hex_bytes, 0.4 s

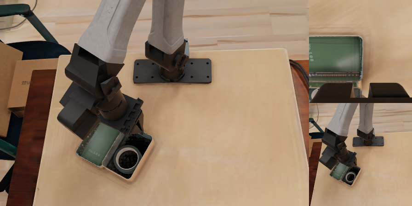R -98 705 273, 4 100 4, 48 -5 88, 1. Camera 745, -8 90 44, 100 9 0

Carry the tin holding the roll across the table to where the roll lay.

6B58706BE81381144DFFF
